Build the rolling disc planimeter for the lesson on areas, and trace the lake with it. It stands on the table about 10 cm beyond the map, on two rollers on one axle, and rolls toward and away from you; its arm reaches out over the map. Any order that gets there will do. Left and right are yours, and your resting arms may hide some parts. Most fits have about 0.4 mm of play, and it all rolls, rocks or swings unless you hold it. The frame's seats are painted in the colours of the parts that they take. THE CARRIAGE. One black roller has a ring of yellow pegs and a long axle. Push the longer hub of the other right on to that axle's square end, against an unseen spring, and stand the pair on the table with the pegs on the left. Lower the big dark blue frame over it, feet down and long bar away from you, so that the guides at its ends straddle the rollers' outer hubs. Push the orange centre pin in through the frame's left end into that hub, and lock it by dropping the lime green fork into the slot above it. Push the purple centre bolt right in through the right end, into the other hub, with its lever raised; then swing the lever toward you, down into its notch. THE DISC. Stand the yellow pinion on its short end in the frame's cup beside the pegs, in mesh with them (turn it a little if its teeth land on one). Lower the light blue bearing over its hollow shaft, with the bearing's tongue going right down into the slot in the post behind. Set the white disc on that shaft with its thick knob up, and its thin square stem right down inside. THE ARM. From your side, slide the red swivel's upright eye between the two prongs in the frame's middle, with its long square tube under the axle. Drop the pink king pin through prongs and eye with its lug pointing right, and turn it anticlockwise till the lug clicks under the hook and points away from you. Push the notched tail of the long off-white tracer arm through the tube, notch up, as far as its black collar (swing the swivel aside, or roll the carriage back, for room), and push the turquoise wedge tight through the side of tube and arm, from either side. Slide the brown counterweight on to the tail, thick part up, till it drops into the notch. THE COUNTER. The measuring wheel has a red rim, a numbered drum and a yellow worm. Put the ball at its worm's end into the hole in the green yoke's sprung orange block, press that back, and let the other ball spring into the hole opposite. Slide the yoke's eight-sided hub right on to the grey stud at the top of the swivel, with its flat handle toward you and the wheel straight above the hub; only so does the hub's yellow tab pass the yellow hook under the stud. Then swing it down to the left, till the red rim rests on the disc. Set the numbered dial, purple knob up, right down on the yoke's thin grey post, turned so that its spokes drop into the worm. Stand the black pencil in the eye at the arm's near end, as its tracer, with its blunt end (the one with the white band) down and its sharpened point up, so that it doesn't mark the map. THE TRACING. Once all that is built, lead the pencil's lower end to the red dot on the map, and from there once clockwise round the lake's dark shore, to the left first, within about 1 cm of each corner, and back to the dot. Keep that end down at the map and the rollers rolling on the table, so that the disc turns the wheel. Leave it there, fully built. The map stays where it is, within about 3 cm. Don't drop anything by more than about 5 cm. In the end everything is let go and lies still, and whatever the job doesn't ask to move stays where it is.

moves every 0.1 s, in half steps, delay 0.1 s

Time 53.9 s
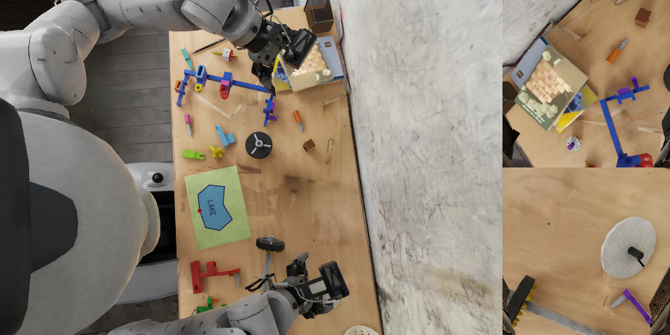C579 R540698221560576524537499407121e436683181 L524670338564575484444531423121e414651368

R490522586481462526479e619462440 L474572461553554521500
R484522574479456528479e666416365 L475570457553556521500e555464517
R484526517463450526460 L477568460553554519495e562476507
R483524492459442525468 L476568461553554519495
R482520488461440526479 L478570456551556520500
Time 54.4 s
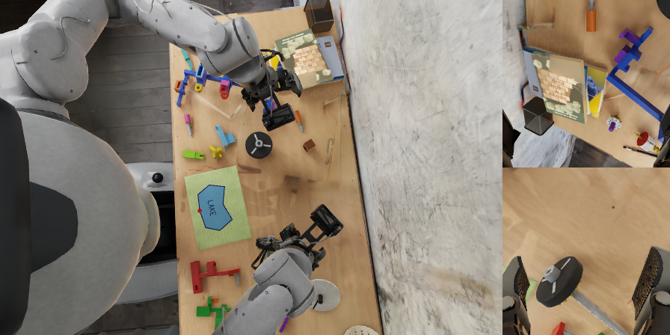C579 R532705242526593527571501429083e467669168 L517689329543590499412542479118e426642372

R480518489461440526495e611370500 L478570454551556520500e572508476
R495508488474466514500e569408504 L478570454551554520500e593464489
R515496489490492500500 L477568460553556519500
R507496496 L481566467554554517500
Re511472490 L481564467551552518500e632428447
